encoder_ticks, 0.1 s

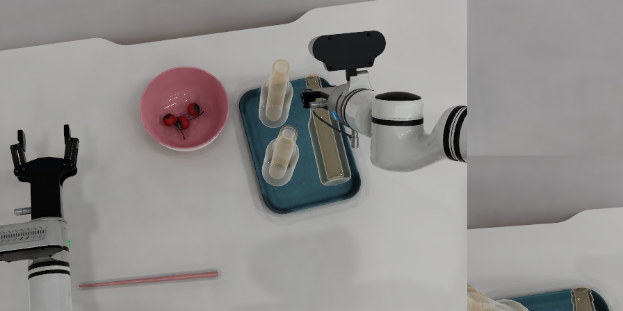R joints 69 89 11 63 50 -36 -94, 509 -162 87, 51 3 -86, -2 -100 -5, 35. L joints -19 -119 -56 -19 133 58 1, 497 286 126, 100 -3 -7, -4 -100 -6, 62. Camera 120 57 1033, 31 -6 -95, -18 -98 0
2830,3062,2174,2770,2614,1638,973,35,1833,698,1410,1828,3557,2706,2061,62

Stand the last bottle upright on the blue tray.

2777,3096,2174,2744,2479,1672,1045,35,1833,698,1410,1828,3557,2706,2061,62
